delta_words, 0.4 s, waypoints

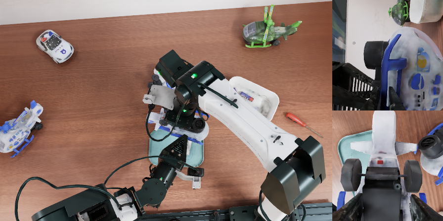R 27 735 233, -18 98 -2, 27 7 96, 45. L 48 748 169, 50 7 87, -4 100 -5, 6. Camera 900, 0 95 32, 100 0 0

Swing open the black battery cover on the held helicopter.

R left 3 up 5 near 3 cw 1 tipleft 1 close 5 L right 0 close 6
